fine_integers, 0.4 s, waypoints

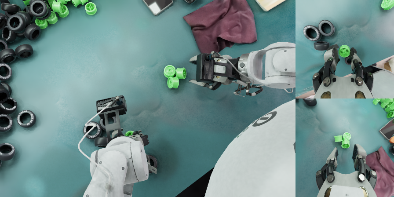R 342 -122 59, 59 56 -58, 76 -62 18, 48. L 290 129 71, 29 -25 -92, -40 -91 12, 32. Camera 142 180 961, 23 -16 -96, -58 -81 0
34239,-12181,5851,-22940,-12261,-12902,4776,29050,12861,7069,28501,-5687,5028,3246

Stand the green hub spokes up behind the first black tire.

34255,-12001,5858,-23052,-12183,-12883,4800,28128,12822,5436,29433,-6468,5217,2156
